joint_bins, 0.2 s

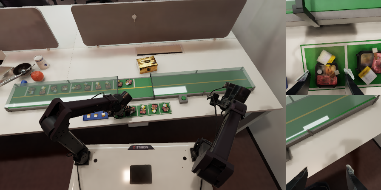R joints -35 51 48 -46 -7 -6, 225 -434 167, 57 -28 -77, -44 -90 0, 57. L joints -44 90 52 -37 -15 -42, 249 116 21, 31 1 -95, 0 -100 -1, 56. Camera -166 0 866, 54 -2 -84, -3 -100 1

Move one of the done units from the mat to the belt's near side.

128 128 128 128 128 128 168 128 128 128 128 128 128 160
